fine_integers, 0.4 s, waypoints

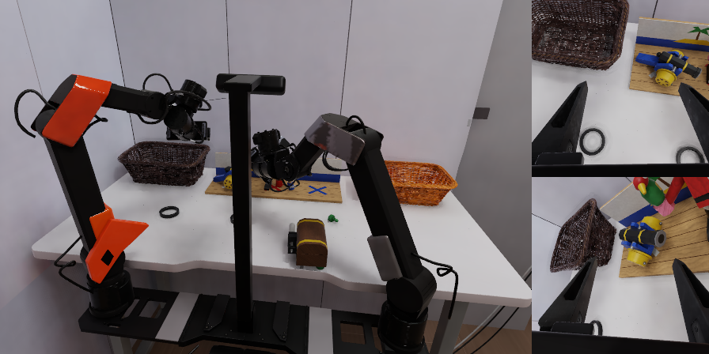R 392 56 133, 84 45 -31, 9 -67 -73, 71. L 339 226 228, 84 15 -52, 17 -99 0, 85. Camera -556 -117 520, 90 13 -41, 14 -99 1
39216,5594,13304,-20344,3946,-11661,7067,33897,22597,22826,-26507,-2249,-14978,8521

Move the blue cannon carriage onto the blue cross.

42751,11609,7085,-19874,6417,-10373,7152,33902,22592,22812,-26498,-2257,-14990,8420
